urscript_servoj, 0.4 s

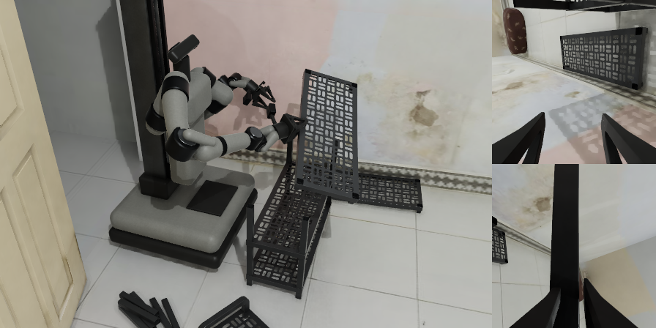R joints -62 53 -77 -127 -2 6 18, 424 60 578, 60 80 -2, 35 -24 91, 17. L joints 48 9 92 -133 8 -56 -83, 190 428 433, 82 -5 -57, -57 4 -82, 49. Camera 732 -1462 1451, -27 78 -56, 94 33 0
servoj([-1.0837, 0.9329, -1.3435, -2.2252, -0.0301, 0.1079, 0.3107]) # right
rq_move(206) # right
servoj([0.8311, 0.1504, 1.6072, -2.3132, 0.1350, -0.9770, -1.4497]) # left
rq_move(117) # left

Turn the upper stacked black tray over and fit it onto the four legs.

servoj([-0.6969, 0.9790, -1.4838, -2.4188, -0.7465, 0.5906, 0.3397]) # right
rq_move(255) # right
rq_move(116) # left
